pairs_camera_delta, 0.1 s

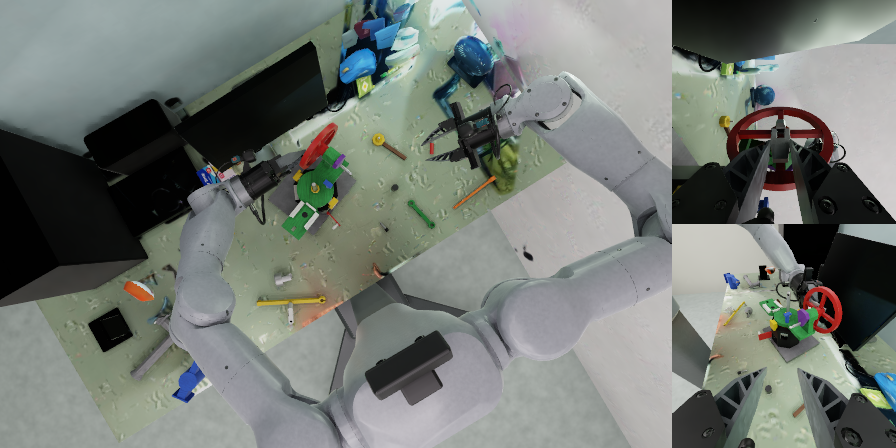R 201 -159 914, -78 27 56, -30 -95 4, 31. L -75 -161 992, 86 -51 3, 1 -5 -100, 20. Camera 1154, 0 -4 -100

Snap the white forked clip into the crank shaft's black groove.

R: position x=+0 y=+0 z=+0 rotation rx=+0.0 ry=+0.0 rz=-0.1 grip=+1 | L: position x=+1 y=-4 z=+0 rotation rx=+0.0 ry=+0.1 rz=-0.3 grip=-20
